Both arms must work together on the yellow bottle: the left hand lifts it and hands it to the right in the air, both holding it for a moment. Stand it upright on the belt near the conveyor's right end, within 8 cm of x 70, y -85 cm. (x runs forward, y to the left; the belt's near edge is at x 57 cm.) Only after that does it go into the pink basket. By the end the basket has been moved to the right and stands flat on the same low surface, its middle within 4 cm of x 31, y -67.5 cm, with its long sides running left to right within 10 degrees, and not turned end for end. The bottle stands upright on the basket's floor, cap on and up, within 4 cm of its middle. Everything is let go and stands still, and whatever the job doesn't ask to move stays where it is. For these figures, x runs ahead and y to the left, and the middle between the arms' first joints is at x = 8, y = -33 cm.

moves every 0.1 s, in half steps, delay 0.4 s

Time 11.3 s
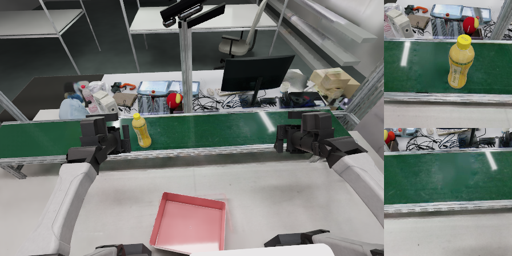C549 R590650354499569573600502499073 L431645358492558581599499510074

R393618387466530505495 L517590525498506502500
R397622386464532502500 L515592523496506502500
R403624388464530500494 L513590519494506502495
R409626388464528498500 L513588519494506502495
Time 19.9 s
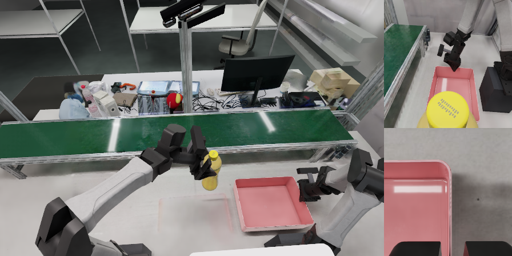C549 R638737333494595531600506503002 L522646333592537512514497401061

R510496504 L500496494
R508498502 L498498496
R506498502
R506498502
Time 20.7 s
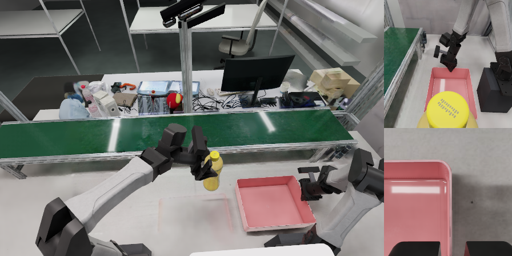C549 R641736335495594532600504504002 L523645332593536509511497401061

L500496500
L500496500
L500496500
R500498500502500498520
R500498500502500500520
R496500498500500502517
R488500495
R486500495
R488500497
R490500500
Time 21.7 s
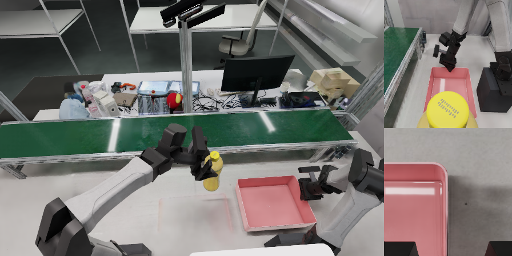C549 R643736335498594533600500504024 L523645332593536509511497401061

R492500500
R486464501500500504506
R482428503502500506506
R469382527514490505515
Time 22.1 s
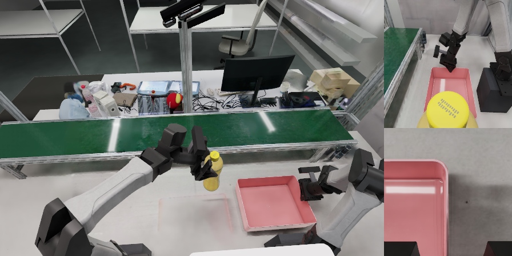C549 R642736335498595532600501504023 L523645332593536509511498401061

R458358548528480505510
R423354569544462508516
R396360582554448512510
R364386582555438518518
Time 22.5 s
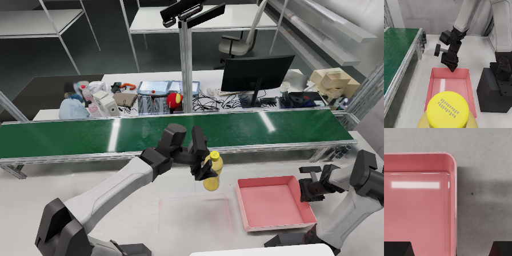C549 R639727332494595529600505504033 L523645332593536509511498401061

R345410574549434524510
R331428561545432530517
R326434555543432532510
R322432533541432536509
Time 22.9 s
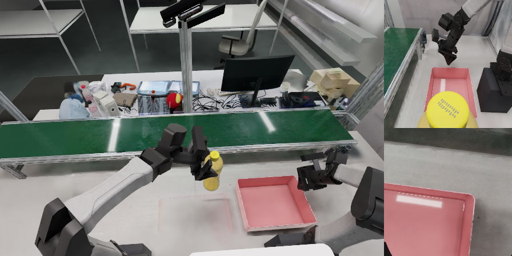C549 R626703343483585550596504527054 L523645332593536510511498401061

R317430508534432539500
R321426476530434543500
R322426450524434547500
R333430421516436549500
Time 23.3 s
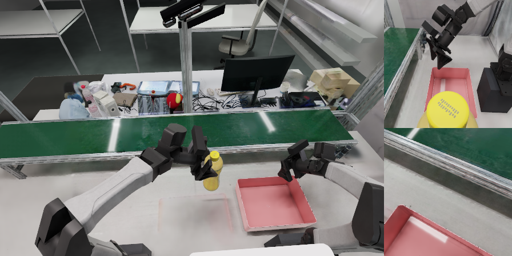C549 R600690355453567558580504560073 L523645332593536510511498401061

R342432403510436550500
R358438394502440548500
R370444392496442544500
R388456401490448538500
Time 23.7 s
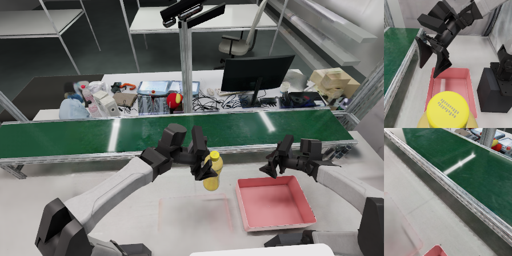C549 R576678355427546550557502582073 L523645332593536510511498401061

R402466408487454533500
R421480425487462525500
R435494435485468519500
R460514454482480509500
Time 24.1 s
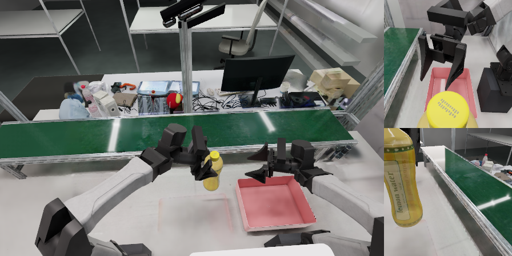C549 R551663342405518525525499597073 L523645332593536510511498401061

R481530467476490501500
R493530480480494497500
R495526484486496497500
R495526486488496497500
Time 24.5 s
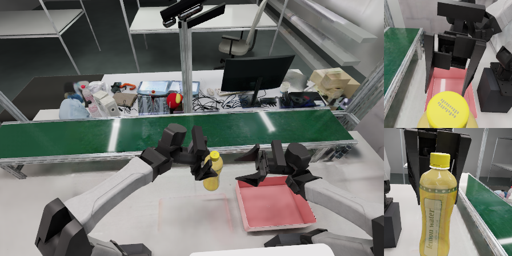C549 R540656335401504510509495599073 L523645332593536510511498401061

R495526486488496497500
R495522488490496498500
R496514492494498498500
R498506496
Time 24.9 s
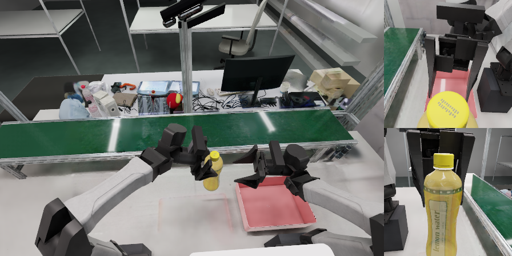C549 R539656333400504508508499600073 L523645332593536510511498401061

hold
hold
hold
hold
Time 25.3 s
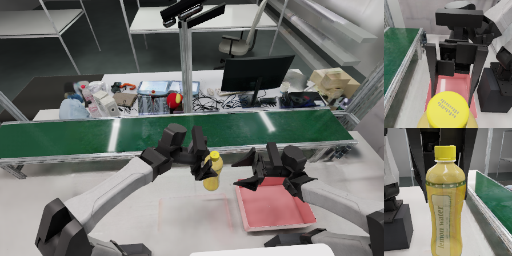C549 R538659331400505506506504600073 L523645332593536510511498401061

hold
hold
R471502513500506500500
R443504524500514500500
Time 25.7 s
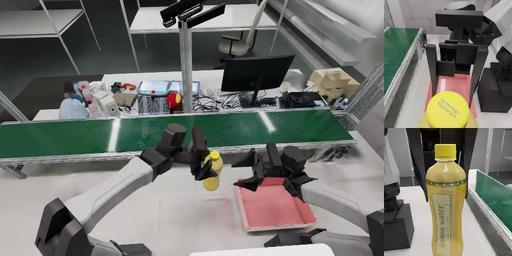C549 R538659331400506506506505600073 L523645332593536510511498401061

R421504523500514500500
R417496527500514500500
R423484527504510502500
R427472529508508506500
R441468526508506506500
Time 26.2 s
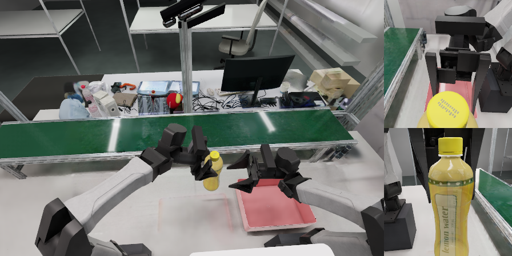C549 R532662330400507504504505600073 L523645332593536510511498401061

R449470516508502506500
R463466512508500508500 L502498498
R477466513508500508500
R485468513506500506500
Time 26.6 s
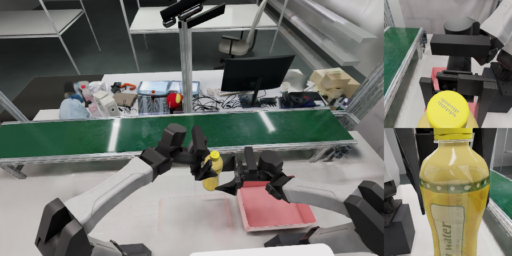C549 R521665330401509505506507600073 L523645332593536510512498401061

R487468515506500506500
R487468513506500506500
R487470513506500506500
R492476510504500504500
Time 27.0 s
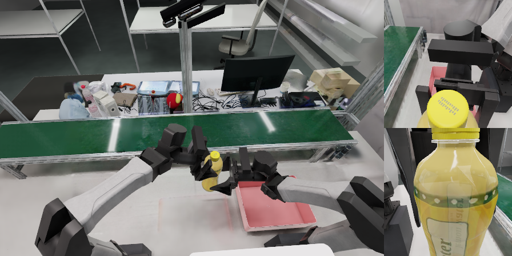C549 R517665330401509505506506600073 L523645331593536510512497401061

R496486508
R498492504
hold
hold
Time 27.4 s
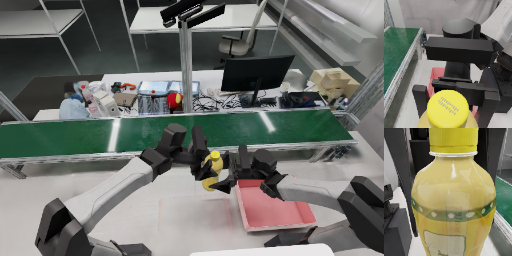C549 R515662331400507505505505600073 L523645332593536510511497401061

hold
R500500502500502500464
R500500502500502500464
R500502500500500500477
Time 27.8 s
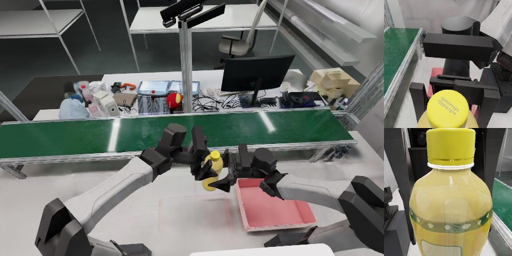C549 R515661331400506505505504600073 L523645332593536510511498401061

R500500500500500500483
R500500500500500500483
R500502500500500500483
hold
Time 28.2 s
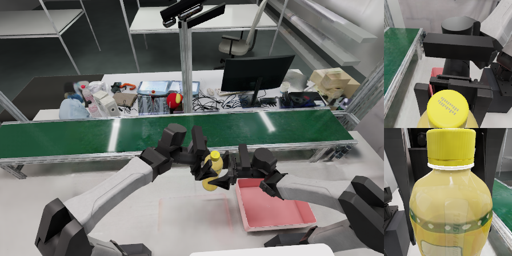C549 R515661331400506505505504600055 L523645332593536510511498401061

hold
hold
hold
L500500500500500500514
L500502500500500500514
L500502500500500500512
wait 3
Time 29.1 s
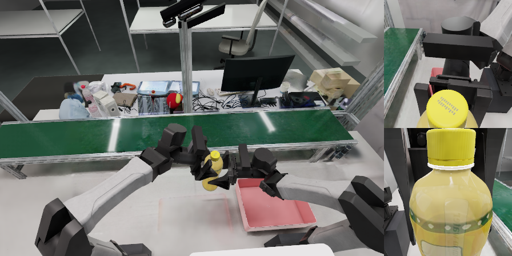C549 R515661331400506505506504600054 L523645332593536510511498401069

hold
R524496495502496500490 L464498496
R548494490500494502490 L428494493
R586492508500506500490 L382488489498482502500
R615494525500522500490 L358490486498466502500
R632498558500540500490 L363494482498454502500
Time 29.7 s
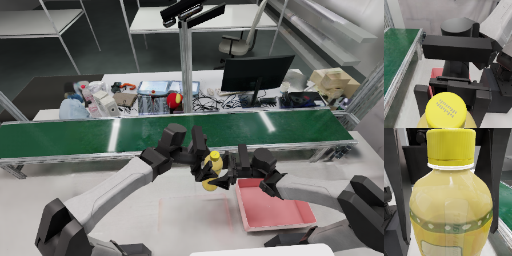C549 R515662331400506505505505600054 L522644332593535509511498401074

R635506582500552498490 L374502487496448502500
R636514598498560498490 L396512488492452502500
R636516602498564498490 L410518488488458501500
R640516606498568498490 L444526492486472503500
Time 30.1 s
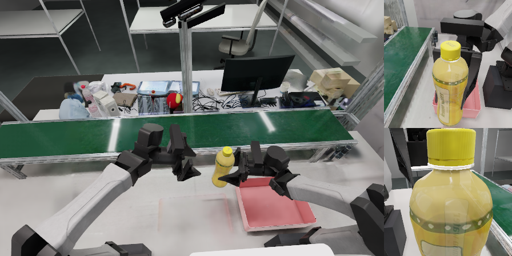C549 R528659336401505513514504599054 L504640331591534522523500403074

R641514612498570498490 L470530495486484503500
R643518614496572500490 L486536497486490503500
R647516620496572500490 L488536499486492503500
R649504624498574500490 L490536498488492503500
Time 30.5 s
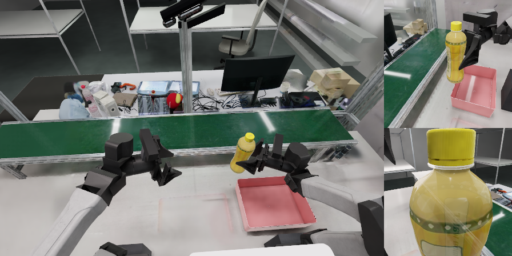C549 R549659353410505543544504590054 L488635329585531542543503410074

R653494627502574500490 L490534498488492503500
R655496623502576500490 L492526498490494504500
R659500619500576500490 L496512500494496502500
R659502615500576500490 L498504500
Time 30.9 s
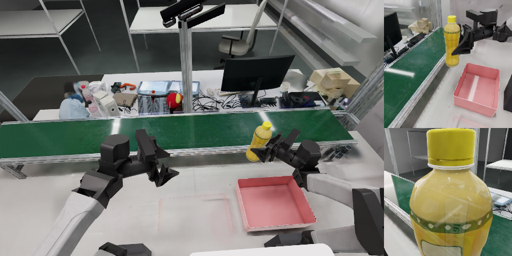C549 R571663372431507572573505569054 L487635329584532544546502411074

R663498613500578500490
R664498609500578500490
R664500605500578500490
R652506598498570500490
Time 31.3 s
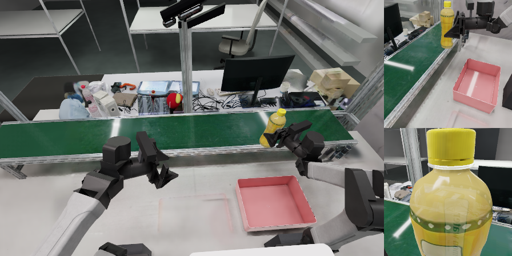C549 R593663391461507592592504539054 L486639329582535545548499413074

R640510594498562500490
R621524581498546500490
R605538570500534500490
R580564545498522502490
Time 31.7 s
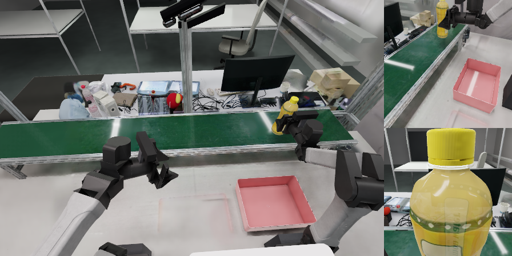C549 R615663411496506600600502504054 L486639329582536545549498413074

R559580526496514502490
R538576510496508502490
R528562503498506500490
R524534501
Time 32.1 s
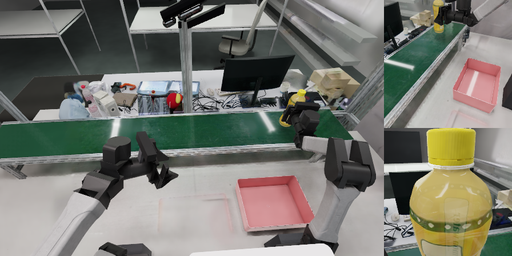C549 R632668427517506598598502482054 L486639329582536545549498413074

R522518497
R522512497
R522508497
R522510497
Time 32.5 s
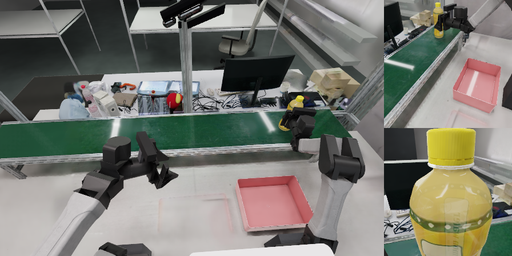C549 R634678428519507598598502481054 L486639329582536545549498413074

R522510497
R520508497
R512504499
R504500500
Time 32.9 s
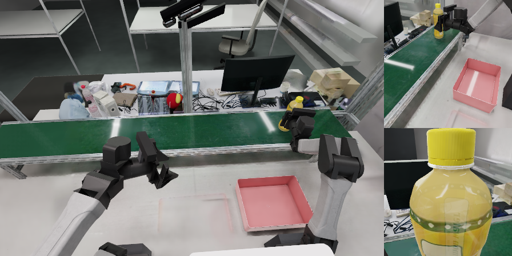C549 R635678428519507598598502481054 L486639329582536545549498413074

hold
hold
hold
R500512500
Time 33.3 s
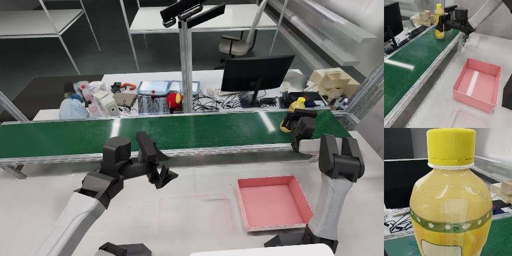C549 R637680428521507597598502479054 L485639329582536545549498413074

R500524500
R500532498
R500534496
R500522496
R498512496
R498510494498500500520
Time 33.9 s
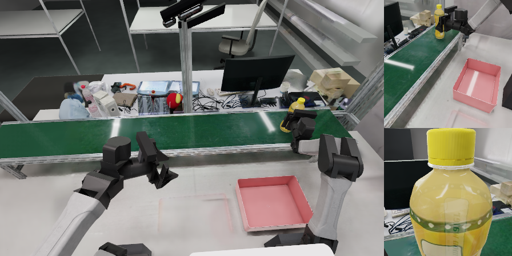C549 R637681428521506598598502479054 L486639329582536545549498413074

R498510494498500500520
R498510494498500500517
R498512494
R498512494
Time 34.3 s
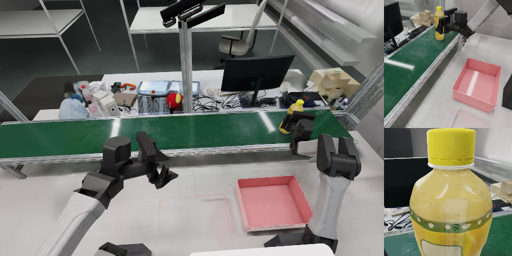C549 R637683428521506598598502479056 L486639329582536545549498413074

R498512494
R498512494
R498512494
R493508470490500504500
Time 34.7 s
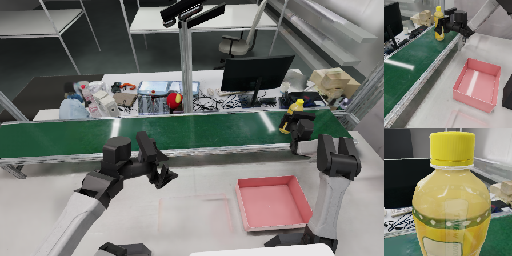C549 R637683428521506598598502479074 L485639329582536545549498413074

R488502445484500503500
R483470427472500507500
R483408427470500507500
R490352450478500505500
R493334468484500503500
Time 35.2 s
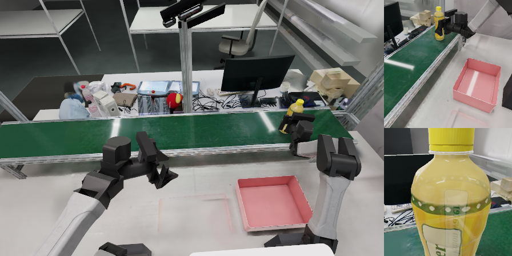C549 R637688425521512597598502478074 L485639329582536545549498413074

R499350488490500504500
R502358502496500502500
R504382510
R505400514514500497500
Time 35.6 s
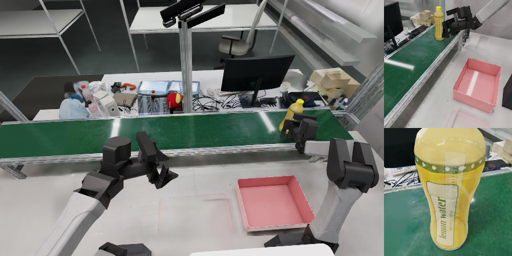C549 R633688410519542588597502478074 L485639329582536545549498413074

R503420512514500497500
R504430508512500499500
R504428510514500497500
R503426512516500497500
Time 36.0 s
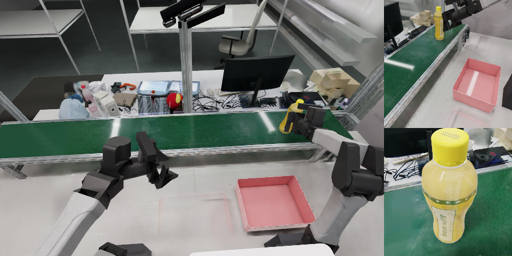C549 R633678407518553583597502477074 L486639329582536545549498413074

R504434508514500497500
R502454506510500498500
R502482502
R500504498
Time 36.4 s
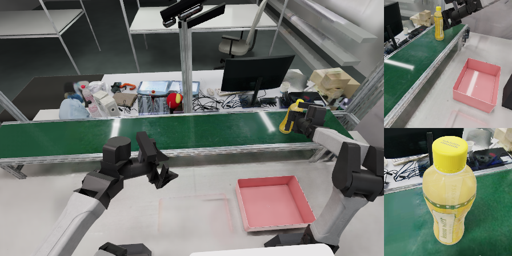C549 R633676408518552583597502477074 L486639329582536545549498413074

R500512496
R500512498
R500512498
R500512498
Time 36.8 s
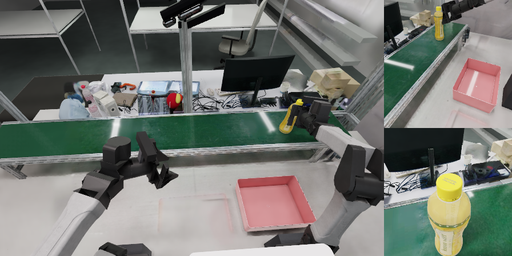C549 R633667409519546587597502478074 L486639329582536545549498413074

R498512498
R498512498
R498510498
R498510498
R498510498
R503510522
R508510546
R513506571
R515504579
R513502573
R509500564
R508502552
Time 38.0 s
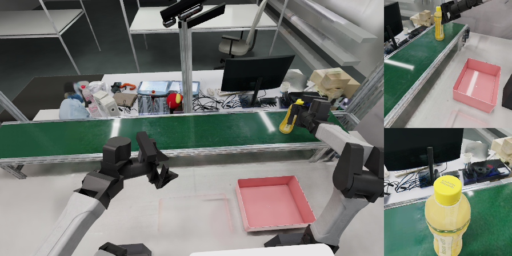C549 R634668413519547586597502477074 L486639329582536545549498413074

R504502544
R501506530
R499508520
R497508514
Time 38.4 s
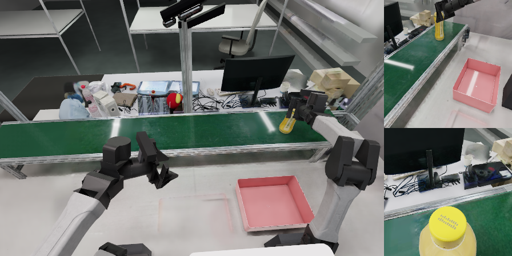C549 R637668423519547586597502477074 L486639329582536545549498413074

R497508512
R497508512
R497510512
R496508508
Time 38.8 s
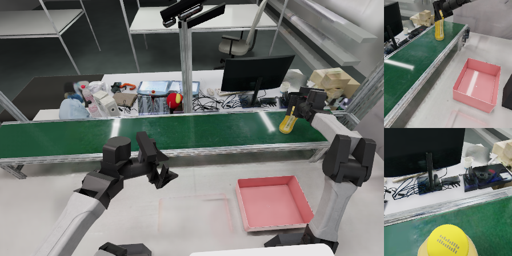C549 R637668426519547586597502477074 L486639329582536545549498413074

R496506506
R496500504
R496498504
hold
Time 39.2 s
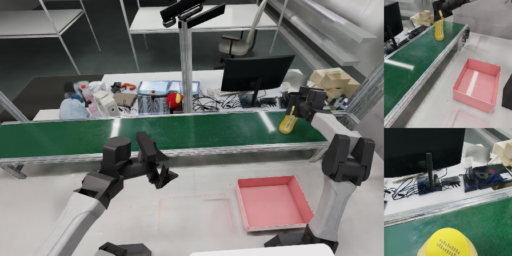C549 R638668427519547586597502477074 L486639329582536545549498413074

hold
hold
hold
R500502500500500500470
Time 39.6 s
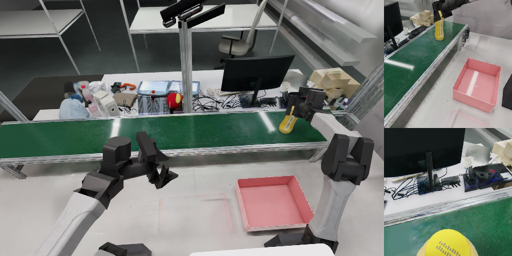C549 R638668427519547586597502477074 L486639329582536545549498413074

R500500500500500500470
R502500498500500500482
R500500498500500500483
R500500500500500500483
hold
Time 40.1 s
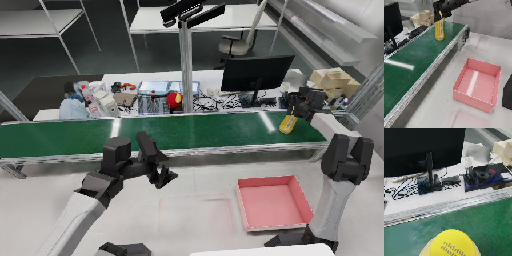C549 R638669428519547586597502477063 L486639329582536545549498413074

R500466498
R500434496498500500490
R504378496502504498490
R508332496510508496490
R496358448514522495490
R480406397512534495490
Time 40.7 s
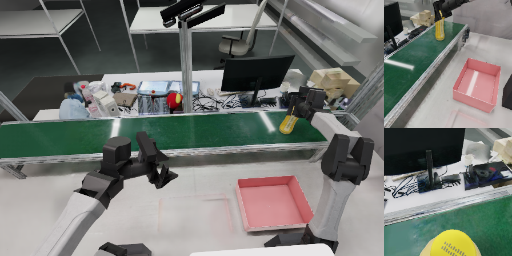C549 R637668426519550585597502477062 L486639329582536545549498413074

R459468344504542498490
R445482330506544498490
R443484325510546498490
R449486326510548498490
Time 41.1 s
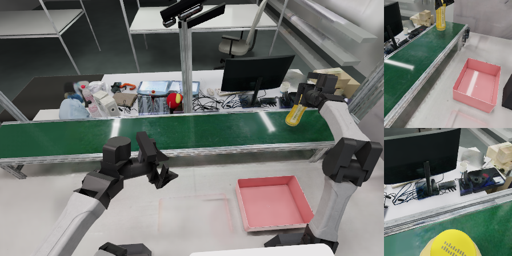C549 R638649420526549583595501470062 L486639329582536545549498413074

R453492326514548501490
R453498326514548503490
R457520330516550503490
R459534340518550503490
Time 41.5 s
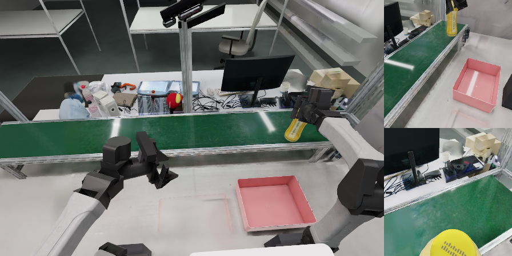C549 R626650393541550576588498453062 L486639329582536545549498413074

R464568354518548503490
R469590371520546503490
R474618397520544505490
R478634415520542509490
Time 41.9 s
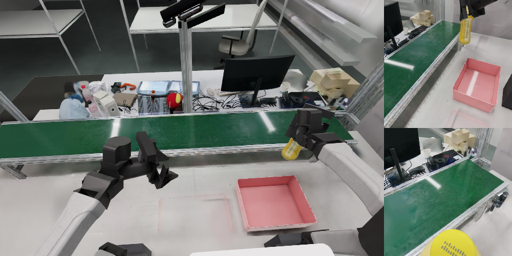C549 R616652369553548570580499440062 L486639329582536545549498413074

R481646433520540511490
R479658439516538511490
R486648449512526506490
R494632460510514504490
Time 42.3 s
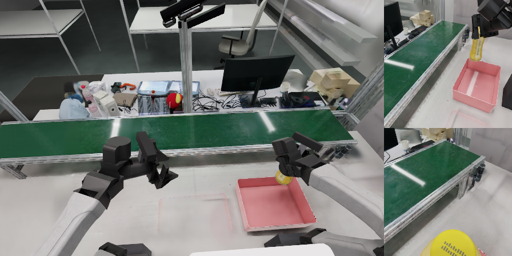C549 R607672347566548558567498426062 L486639329582536545549498413074

R501608472510506502490
R505594474
R509576476500500496490
R511562478
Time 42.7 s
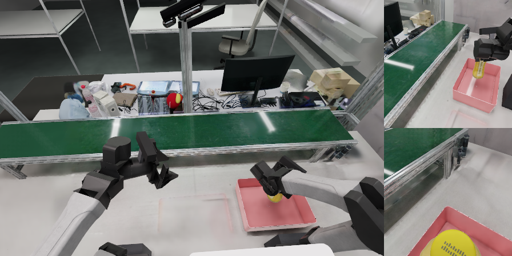C549 R604696339572549550558498418062 L486639329582536545549498413074

R511534482
R511514484
R508500488
R506500490
